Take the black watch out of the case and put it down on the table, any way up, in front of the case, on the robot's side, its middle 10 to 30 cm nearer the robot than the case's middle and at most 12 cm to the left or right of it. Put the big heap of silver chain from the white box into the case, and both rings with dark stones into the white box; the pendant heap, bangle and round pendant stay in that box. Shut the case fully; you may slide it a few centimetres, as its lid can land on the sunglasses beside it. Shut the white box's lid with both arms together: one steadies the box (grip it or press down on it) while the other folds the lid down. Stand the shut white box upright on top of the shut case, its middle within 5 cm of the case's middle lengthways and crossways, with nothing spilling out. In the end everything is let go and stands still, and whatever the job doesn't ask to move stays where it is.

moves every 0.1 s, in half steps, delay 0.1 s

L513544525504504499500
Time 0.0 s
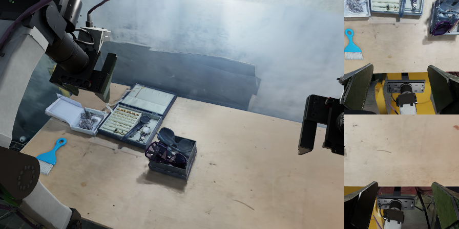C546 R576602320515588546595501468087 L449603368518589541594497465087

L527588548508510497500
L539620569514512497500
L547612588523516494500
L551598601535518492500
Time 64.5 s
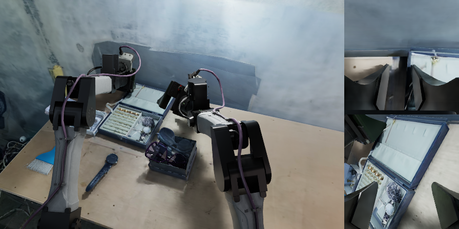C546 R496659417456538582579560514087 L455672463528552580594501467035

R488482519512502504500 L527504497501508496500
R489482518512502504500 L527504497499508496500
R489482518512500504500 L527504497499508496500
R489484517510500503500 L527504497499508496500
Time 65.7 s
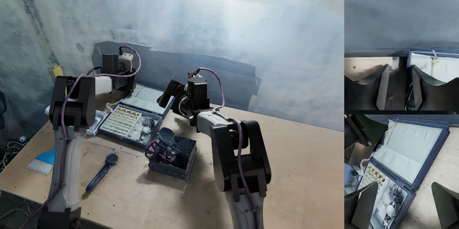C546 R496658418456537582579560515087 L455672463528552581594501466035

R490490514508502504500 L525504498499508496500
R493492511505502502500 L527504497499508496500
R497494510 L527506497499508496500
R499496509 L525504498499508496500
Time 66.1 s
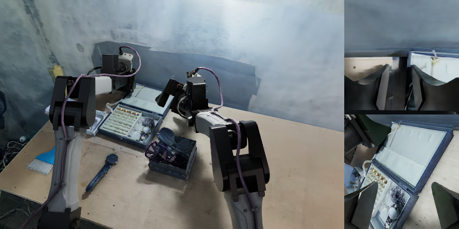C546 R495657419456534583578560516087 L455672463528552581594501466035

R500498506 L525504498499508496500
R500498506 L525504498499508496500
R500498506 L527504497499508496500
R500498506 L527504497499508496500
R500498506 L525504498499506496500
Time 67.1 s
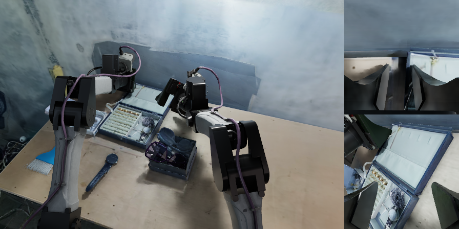C546 R495657419456533584578561516087 L455672463529552581594500466035

L523504499499506496500
L523504499499506498500
L521504499499506498500
L520504497
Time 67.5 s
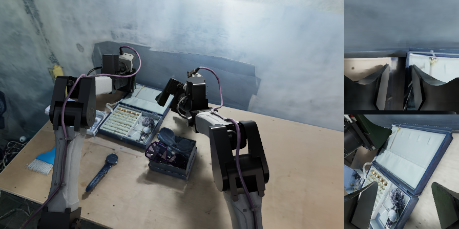C546 R495657419457533584578561516087 L455672463529552580594500466035

L518504498
L518504498
L516504499
L516504499
L516504499
L516504499
L516504499
L514504497
L512504498
L508504499
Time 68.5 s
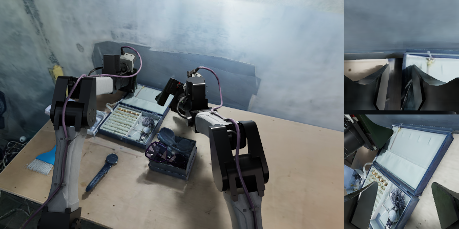C546 R495657419457533584578561517087 L457672463531551580593500464035

L506504498
L504504499
L504504499
L504504499497500499495
L504504499497500499495
L502504499497500499495
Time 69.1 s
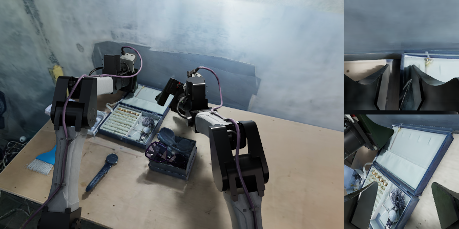C546 R495657419457533584578561517087 L458672463532551580593500464033

L499504498498500501495
L499504498498500501495
L497504499498498501495
L494504500498498501495
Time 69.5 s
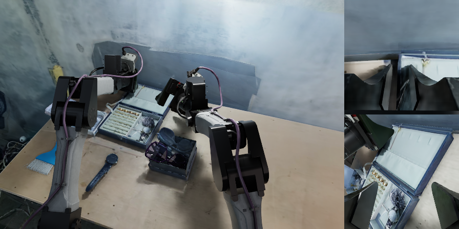C546 R495657419457533584578561517087 L459672463532551580593499463026

L494504500498498501495
L492504501498498501495
L490504501498496501495
L490504501498496501495
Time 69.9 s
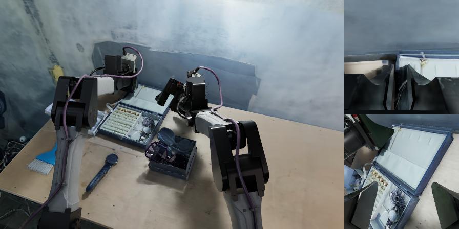C546 R495657419457533584578561517087 L459672463533551579592499462019

L487504500499496503495
L485504501499496503495
L485504501499496503495
L487504500499496503495
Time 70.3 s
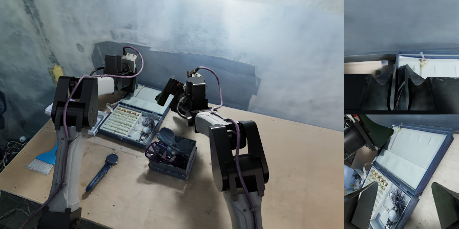C546 R495657419457533584578561517087 L460672463533551580592499462012

L489504499499496503495
L489504499498496501495
L491504499496498501495
L491504499
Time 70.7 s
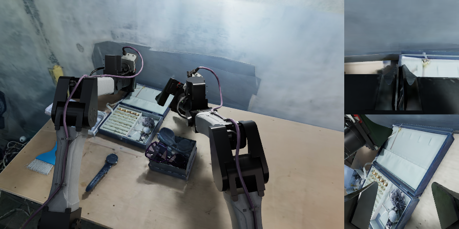C546 R495657419457533584578561517087 L459672463533550580593499463005

L491504499
L491504499496498501508
L491504499
L491504499
L491504499
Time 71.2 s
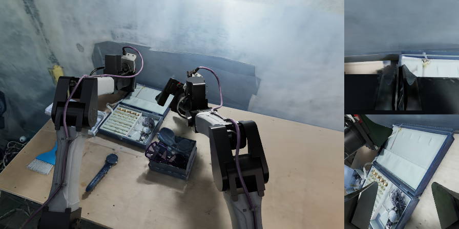C546 R495657419457533584578561517087 L459672463533551580593499463005

L493504498
L493504498
L493504498
L495502498
L495502498
L497504497
L495504498
L497504497
L495504498
L497504497
L497502497
L497504497
L490470497506500500500
L484436497516500497500
L480428492520500495500
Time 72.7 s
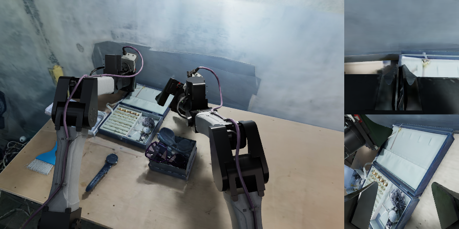C546 R495657419457533584578561517087 L459672463533551580593499462005

L473418490525498492500
L473406490528500490500
L476396491534500488500
L481384494540502488500
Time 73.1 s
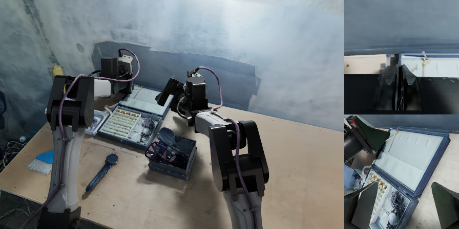C546 R495657419457533584578561517087 L456672460533548582593498464005

L485374494545504489500
L490364497549506488500
L492356496550506487500
L494352494554506486500
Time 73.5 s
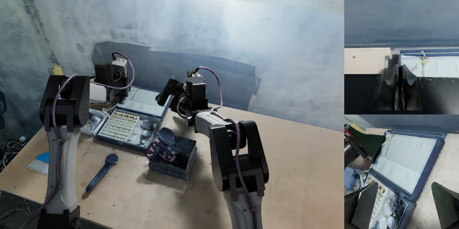C546 R495657419457533584578561517087 L453670457534540585593496464006

L493348492557506487500
L494344494559506486500
L496342493559506486500
L495342491561506486500
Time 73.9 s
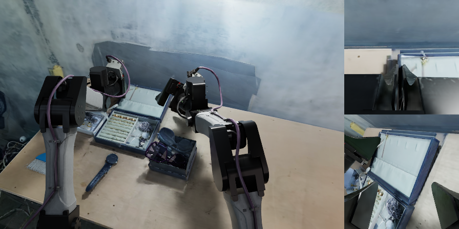C546 R495657419457533584578561517087 L452666454536528589593496464006

L494342487561506486500
L495350491553504488500
L498360494544504493500
L499368498539504495500
